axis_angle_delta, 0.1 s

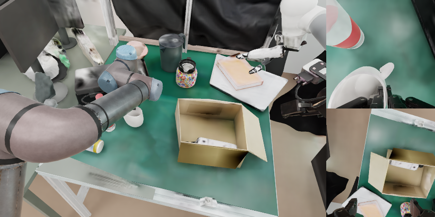R 375 -357 433, 49 1 -87, -1 100 0, 87. L 707 141 75, -1 1 -100, 99 -11 -1, 7. Camera 0 -1 892, 65 0 -76, 0 -100 0

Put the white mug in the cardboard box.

right gripper: 8.7
left position: 0.2 -0.2 2.9; rotation: -0.54 -0.84 -0.06 0.5; gripper: 0.0
